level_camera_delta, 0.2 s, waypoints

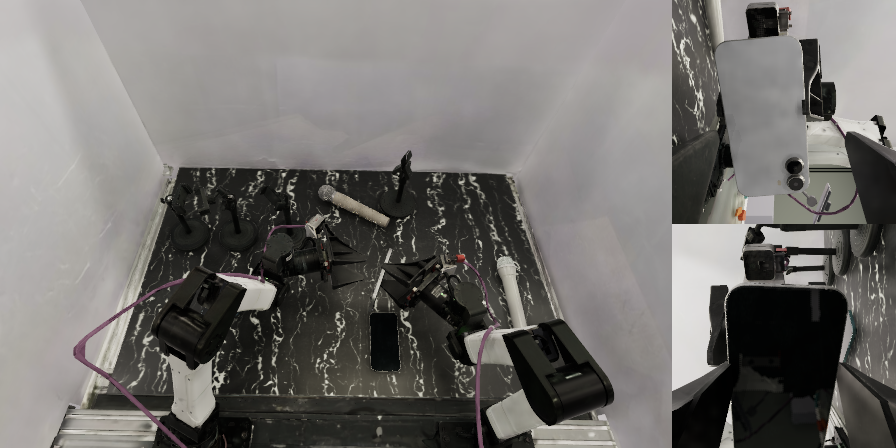R 135 783 400, -69 5 72, 1 100 -6, 71. L 67 767 412, 98 0 21, 0 -100 1, 90. Camera 943, 2 82 57, 100 -2 0

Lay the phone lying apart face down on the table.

R499484499506499502459 L500499500501500500501
